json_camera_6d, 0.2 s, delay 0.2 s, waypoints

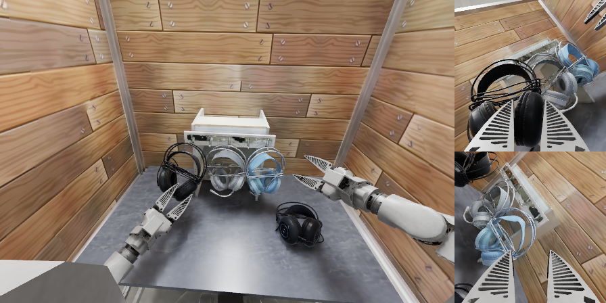R 279 58 678, -41 -29 87, 51 -86 -5, 69. L -174 159 716, 48 -59 65, 76 64 2, 57. Base. Camera 685, 2 -88 -48
{"right": {"position": [0.279, 0.058, 0.678], "rotation": [-0.759, -0.422, -0.496, 0.509, -0.860, -0.048], "gripper": 0.069}, "left": {"position": [-0.174, 0.159, 0.716], "rotation": [0.435, -0.488, -0.756, 0.764, 0.644, 0.024], "gripper": 0.057}, "base": [0.000, 0.000, 0.000]}

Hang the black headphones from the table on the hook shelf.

{"right": {"position": [0.279, 0.058, 0.679], "rotation": [-0.763, -0.424, -0.489, 0.506, -0.861, -0.044], "gripper": 0.070}, "left": {"position": [-0.176, 0.154, 0.725], "rotation": [0.438, -0.503, -0.745, 0.772, 0.635, 0.025], "gripper": 0.017}, "base": [0.000, 0.000, -0.001]}
